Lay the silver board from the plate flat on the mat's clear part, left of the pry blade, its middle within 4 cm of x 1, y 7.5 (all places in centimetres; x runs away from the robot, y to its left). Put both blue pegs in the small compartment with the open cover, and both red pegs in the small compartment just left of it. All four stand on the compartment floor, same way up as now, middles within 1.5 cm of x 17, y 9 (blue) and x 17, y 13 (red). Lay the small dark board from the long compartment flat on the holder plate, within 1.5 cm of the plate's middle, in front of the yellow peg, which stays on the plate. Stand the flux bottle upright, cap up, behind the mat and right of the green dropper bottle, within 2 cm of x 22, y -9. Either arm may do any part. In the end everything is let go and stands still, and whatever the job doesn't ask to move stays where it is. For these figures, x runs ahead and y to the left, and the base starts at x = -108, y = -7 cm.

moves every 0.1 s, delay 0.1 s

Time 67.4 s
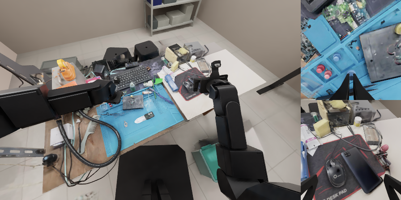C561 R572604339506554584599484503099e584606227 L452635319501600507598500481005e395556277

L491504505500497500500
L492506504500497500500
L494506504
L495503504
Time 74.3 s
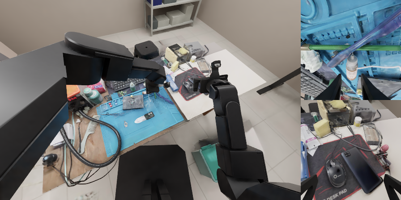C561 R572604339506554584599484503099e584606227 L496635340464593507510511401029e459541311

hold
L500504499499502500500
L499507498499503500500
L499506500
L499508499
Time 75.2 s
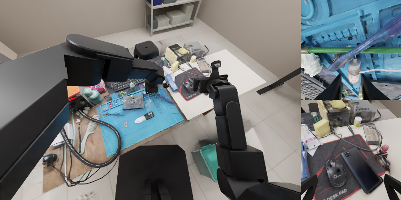C561 R572604339506554584599484503099e584606227 L495637341465593507508511401029e459542311

L502508497e502510497
L504507495
L504502498
L503501499
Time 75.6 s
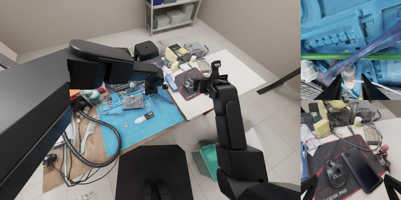C561 R572604339506554584599484503099e584606227 L494640341463593508507511401029e459545310

L504501499
L504501499
L504501499
L503501498
L501501498
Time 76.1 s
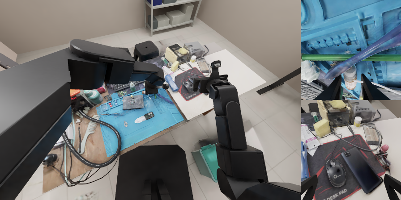C561 R572604339506554584599484503099e584606227 L495640341463593508507511401029e459545310

hold
hold
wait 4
L500501499500501500480
L500501500500501500480
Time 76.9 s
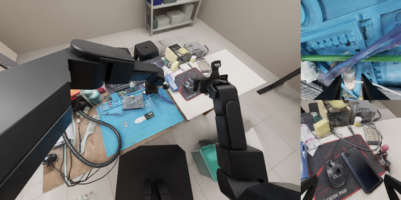C561 R572604339506554584599484503099e584606227 L495640341463593508507511401024e460545310

L500501500500501500490
L499501500500501500495
L499501500501500500494
L499501500500500500494
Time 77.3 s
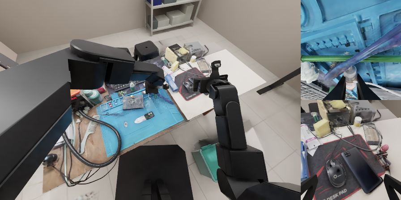C561 R572604339506554584599484503099e584606227 L495640341464593508507511401015e460545310

L500498500500501500504
L499494503
L499487502
L497481502
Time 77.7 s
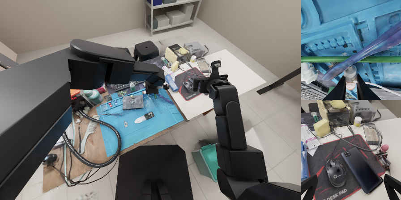C561 R572604339506554584599484503099e584606227 L496640340464593507506510401015e459544310

L495472506502499498500
L493468509503497497500
L495476507507494493500
L498487505510491489500
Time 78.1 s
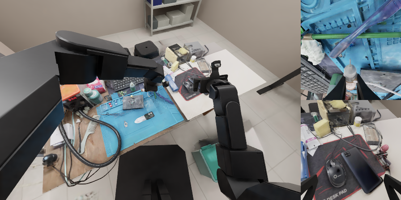C561 R572604339506554584599484503099e584606227 L494632341465593509509513401015e453540311

L499493500510491488500
L499494500510490488500e475497498
L499495499510491487500e476499497
L497495498510492489500
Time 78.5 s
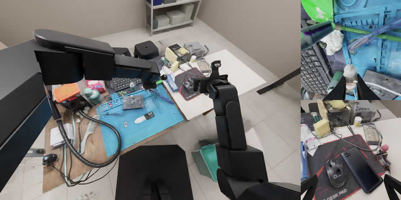C561 R572604339506554584599484503099e584606227 L494628344479596520528526407015e443539310

L494496500511491490500
L496499498510490489500
L500499496509490487500
L499497498510490487500
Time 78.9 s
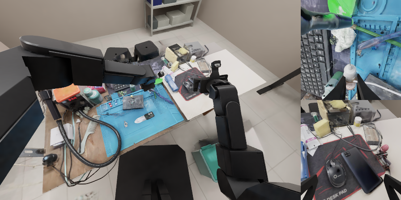C561 R572604339506554584599484503099e584606227 L493627345489593534545535418015e435541308

L496497500510490488500
L497498500510490488500
L497498501510490488500
L497499500510490488500
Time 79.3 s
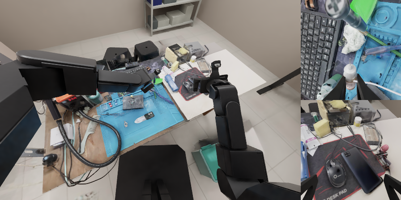C561 R572604339506554584599484503099e584606227 L492626346499588548562538432015e429548304

L495498502510489488500
L495499501510489488500
L495499502510489489500
L495500502510489489500
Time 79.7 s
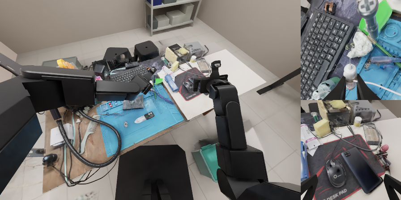C561 R572604339506554584599484503099e584606227 L491625347504579562578537449015e425556299

L494499504510489488500
L492500504510489488500
L491501505510489489500
L491501505510489489500
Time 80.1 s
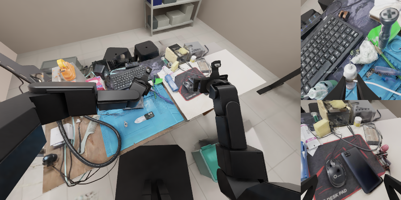C561 R572604339506554584599484503099e584606227 L490625348506567574589529466015e423566293

L490502507511488489500
L490503507510487489500
L490505507510487489500
L494504507510488488500
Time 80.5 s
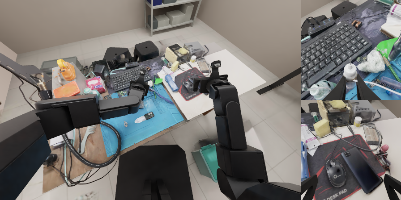C561 R572604339506554584599484503099e584606227 L487624350504552585597518484015e423576284

L493506505509487488500
L491508505508487489500
L492512504505490492500
L492514504502493496500
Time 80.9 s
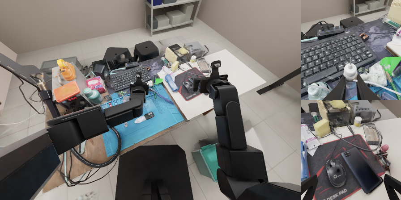C561 R572604339506554584599484503099e584606227 L486625352499538593600504500015e426586275

L492512505501495498500
L494511504500497499500
L496512502
L497512501
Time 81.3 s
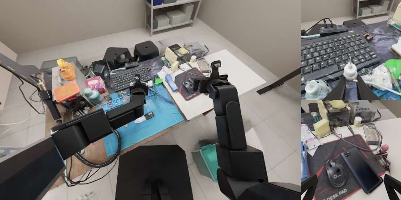C561 R572604339506554584599484503099e584606227 L484628353496535593600501504015e428590272

L497511501
L498508501
L497506501
L497504501
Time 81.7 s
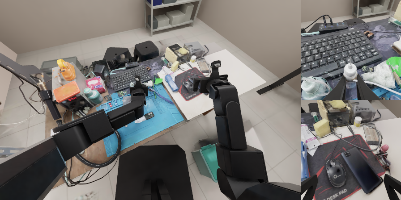C561 R572604339506554584599484503099e584606227 L484630353496536593600501504015e429591271

L498503500
L498503500
L498503500
L499502500
hold
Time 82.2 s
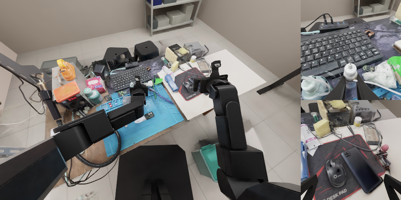C561 R572604339506554584599484503099e584606227 L484631353495536593600501505015e429591271

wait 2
L500503500
L500506499
L499508498
L500507498
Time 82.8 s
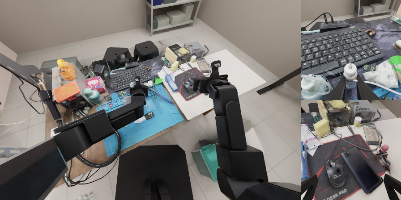C561 R572604339506554584599484503099e584606227 L484632353495536593600501505015e430591270

L500505500
L500504501
L500505501
L500506500
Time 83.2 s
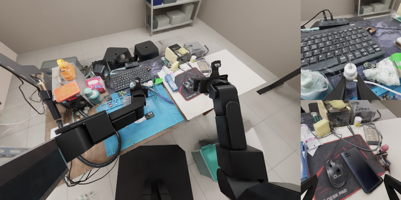C561 R572604339506554584599484503099e584606227 L484634353495536593600501505015e430592270

L500506499
L500506499
L499506499
L500500500500500500500
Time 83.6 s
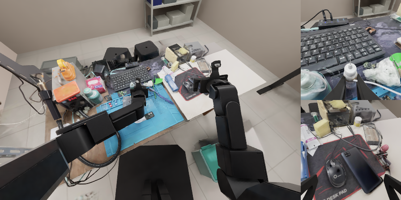C561 R572604339506554584599484503099e584606227 L484634353495535594600501505015e431592270

hold
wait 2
L501500500500500500520
L500500500500500500520
L501500500500500500513
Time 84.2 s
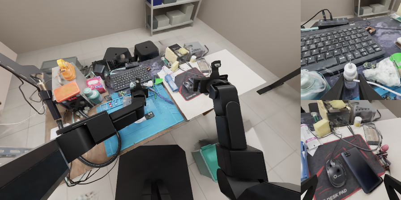C561 R572604339506554584599484503099e584606227 L484634353495535593600500505027e431592270

hold
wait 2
L501496495
L502493489
L503489483500502499500
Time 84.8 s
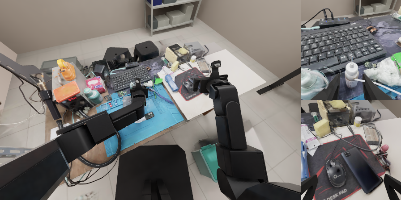C561 R572604339506554584599484503099e584606227 L484634353494536593600500506033e431592269

L502487479499502500500
L501482485495507505500
L507476493492512508500
L508471505495514511500
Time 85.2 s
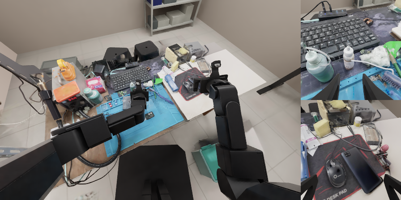C561 R572604339506554584599484503099e584606227 L486633344497546589600503502033e427590270

L507472511496514510500
L507488503493514511500
L504494500492513511500
L504493503493513511500
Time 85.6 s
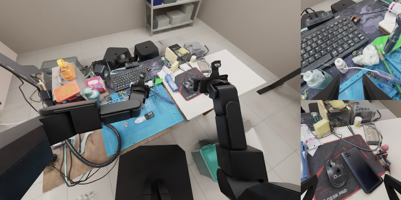C561 R572604339506554584599484503099e584606227 L489627345505557582597515483033e423578283

L504490506493513511500
L501493505492512511494
L499495504492512511494
L498496502491512511492
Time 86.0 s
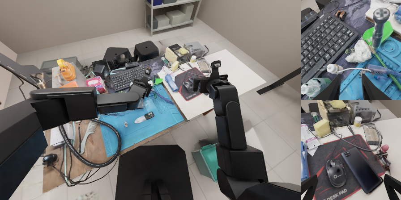C561 R572604339506554584599484503099e584606227 L492625346511569571590524463029e422567291

L496496503492512511500
L496495506492511511494
L494497506491510512500
L494498508492510512493
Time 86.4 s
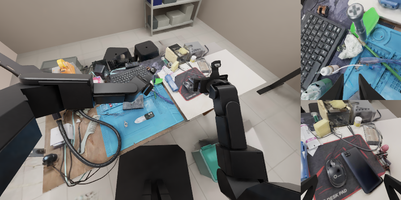C561 R572604339506554584599484503099e584606227 L494625344513581557577528443021e423557297

L495498509492511512495
L498498508492511512493
L499497509493511511500
L498499509492510511500
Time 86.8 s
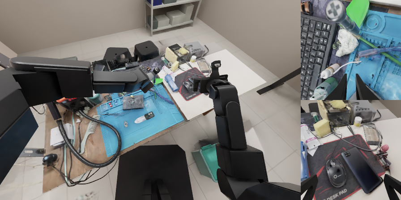C561 R572604339506554584599484503099e584606227 L495625344509590542561529426011e425548302

L496500509492510512500
L497500510492510512500
L497499510492510512500
L497505511495508510490
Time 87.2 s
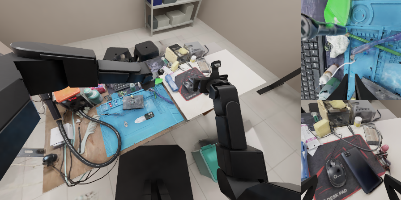C561 R572604339506554584599484503099e584606227 L496626344501596527543523413010e431542306

L497510511496505508490
L496515507497502505500
L495514508500500503500
L494513505
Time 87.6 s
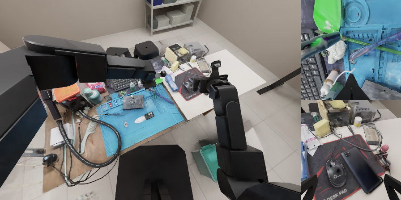C561 R572604339506554584599484503099e584606227 L497629346496598521535521409000e438540309

L495513502500500503500
L496511500
L497510501
L495510502500500502500
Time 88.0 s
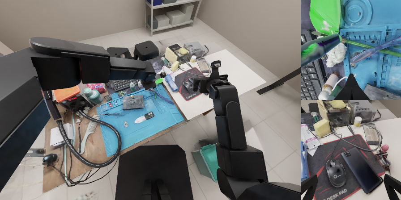C561 R572604339506554584599484503099e584606227 L497632346495598520534521408000e440542309

L495512501
L496512501500501502500
L496509502
L495506502
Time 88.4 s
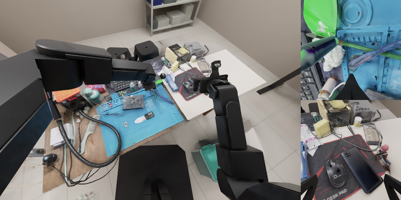C561 R572604339506554584599484503099e584606227 L497635346495598519534520408000e441543309

L495504502
L496503502
L496503501
L496503501
L497503501
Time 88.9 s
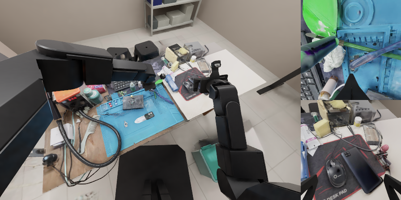C561 R572604339506554584599484503099e584606227 L496635347494598520533520408000e441543309

L498502501
L499501501
hold
hold
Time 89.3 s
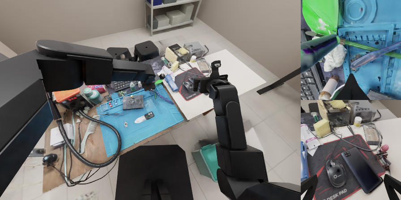C561 R572604339506554584599484503099e584606227 L496636347493598520533521408000e442544309

L501505499500498500500
L501510499500496500500
L502512497499496500500
L501511498499497500500
L501507501
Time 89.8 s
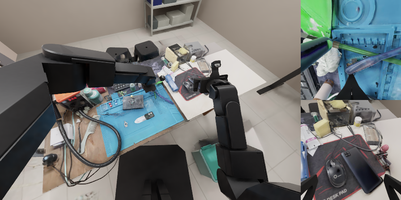C561 R572604339506554584599484503099e584606227 L496639346493598519536520409000e443546308

L500506501
L500506500
L500507499
L497505496
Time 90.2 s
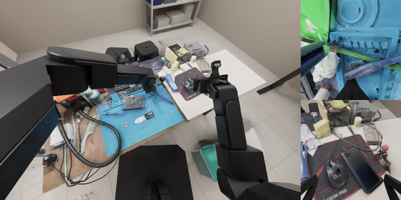C561 R572604339506554584599484503099e584606227 L496641346493598519537521409000e444547308

L494504493
L491504489
L489504486
L487504484
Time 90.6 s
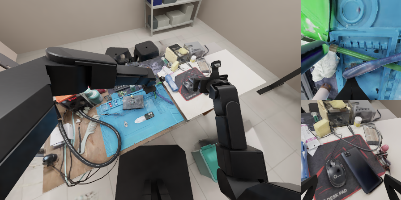C561 R572604339506554584599484503099e584606227 L496641346493598520538522410000e443547308

L488504484
L489504484
L489504484
L491499488
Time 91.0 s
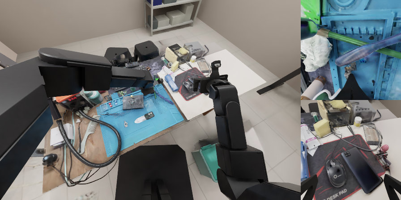C561 R572604339506554584599484503099e584606227 L493641342493598520538522410000e439547307

L493493493
L499492497495500498519
L503492500492500496519
L504491506491499496516
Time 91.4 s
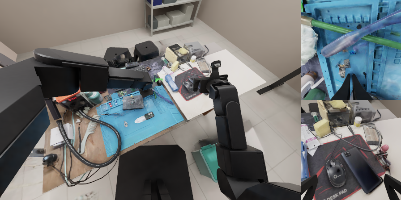C561 R572604339506554584599484503099e584606227 L492641338494599515536516408010e437547307

L501492510495498497500
L504491512495497497516
L508490509492498495515
L508491512496498496508
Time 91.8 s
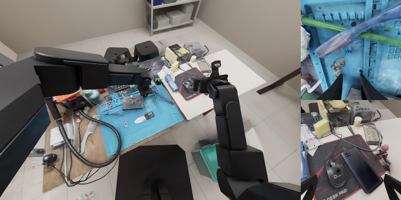C561 R572604339506554584599484503099e584606227 L492641337497600502537503407029e438547307

L508492509499498497500
L506492506
L503493506
L503493506
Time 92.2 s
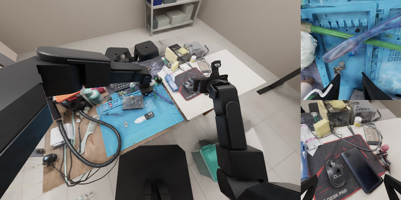C561 R572604339506554584599484503099e584606227 L493641339498600499537500407033e439546307

L503493506
L502494505
L501496504
L500498502
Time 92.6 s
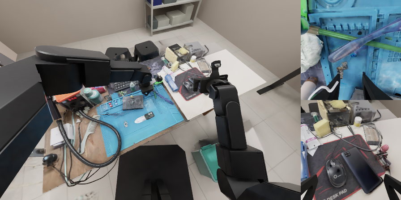C561 R572604339506554584599484503099e584606227 L494639340500600500538500408033e439546307

hold
hold
L501500503500502500500
L503501505500504500500
L504503508501504501492
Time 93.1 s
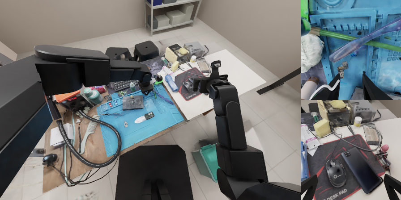C561 R572604339506554584599484503099e584606227 L494639340500600499537499407033e439545308

L504504507501504501492
L501506505501503501495
L498506505
L497506502
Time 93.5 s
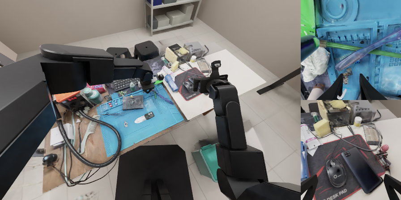C561 R572604339506554584599484503099e584606227 L496639343502600500534499406025e442545308

L498505499
L499505497
L499505497
L499505497
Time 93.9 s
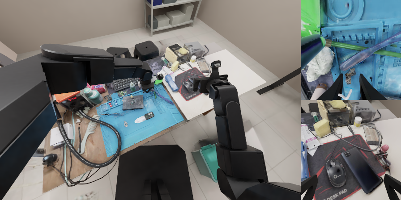C561 R572604339506554584599484503099e584606227 L496639344502600500534500406025e443545308

L500504497
L500503498
L499502499
L499502499
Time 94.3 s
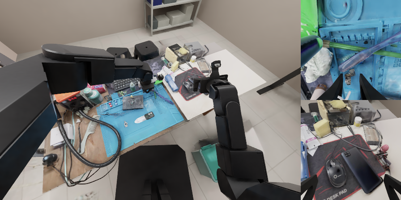C561 R572604339506554584599484503099e584606227 L496640344501600500533500406025e443545308

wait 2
L500503500
L500505500
L500506500
L501507499
L501507497
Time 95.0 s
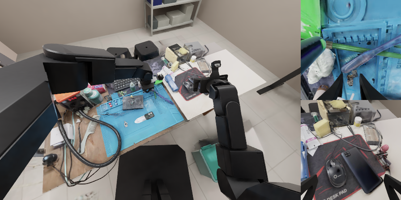C561 R572604339506554584599484503099e584606227 L496640345501600501533501406025e444545308

L500506497
L499504497
L499503498
L500503498
L500503498
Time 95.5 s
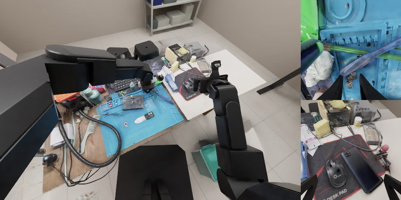C561 R572604339506554584599484503099e584606227 L496641344501600501533501406025e444546308

L500502498
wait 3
L500502500
L500503499
L499504499
L499505499
L499505499
L499505499
L499505499
L499504499
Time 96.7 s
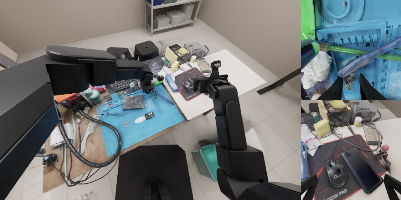C561 R572604339506554584599484503099e584606227 L496642344501600501532500405025e444546308

L498505499
L499505499
L499505499
L498505499
L498503498
L497502499
L497502498499500501484
L497502498499500501484
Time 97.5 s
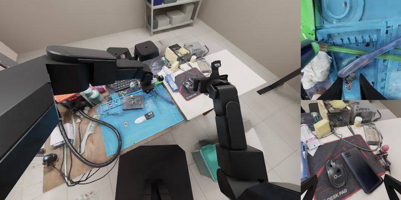C561 R572604339506554584599484503099e584606227 L496642344501600500532500405021e444546308

L498502499500499500492
L498502499500499500492
L498502499499499500492
L499499499
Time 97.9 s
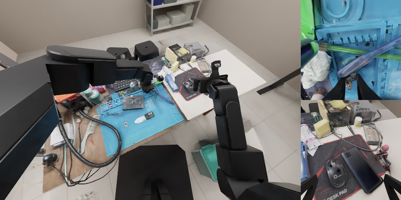C561 R572604339506554584599484503099e584606227 L496642344500600500532500405017e444546308

L498495500
L498488499
L499481500
L499471497
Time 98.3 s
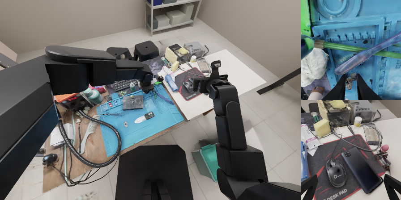C561 R572604339506554584599484503099e584606227 L495641342499600499532499405017e443546308

L498460499
L491467490502497497490
L484479481501493497490
L482489476499494498490
